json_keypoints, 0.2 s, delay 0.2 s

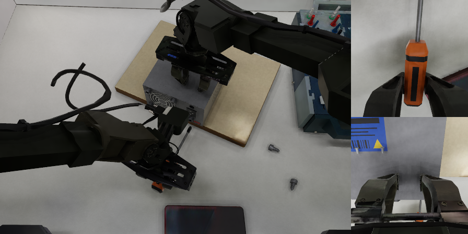R 377 -18 124, 3 2 -100, -44 -90 -3, 29. L 191 45 53, 1 -10 -100, -44 -89 8, 24. Camera 22 -6 677, 44 4 -89, 2 -100 -4
{"right": {"points": [374.0, -21.2, 244.1, 388.2, 3.7, 125.0, 366.5, -40.6, 123.4]}, "left": {"points": [189.1, 57.3, 172.6, 181.0, 25.9, 55.0, 200.1, 65.0, 51.4]}}

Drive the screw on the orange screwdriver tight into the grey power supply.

{"right": {"points": [366.6, -19.1, 230.2, 376.4, 3.2, 110.1, 355.2, -41.8, 110.3]}, "left": {"points": [205.6, 96.9, 163.0, 188.1, 40.9, 57.9, 195.7, 57.5, 49.7]}}
